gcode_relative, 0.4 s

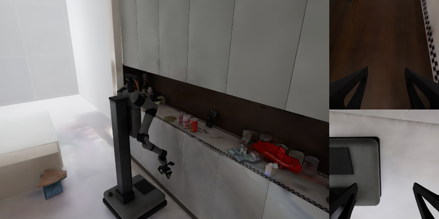R 180 -271 -429, 8 0 -100, 0 -100 0, 89. L 585 236 147, 59 -81 7, 4 -6 -100, 58. Base. Camera -948 -1527 849, 63 70 -34, 75 -67 0

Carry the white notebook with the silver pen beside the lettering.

T2 G91 G1 X-34.7 Y16.8 Z9.0 A-2.7 B-3.5 C6.2 S58.6
M100 (base) 0.4 0.0 -0.4
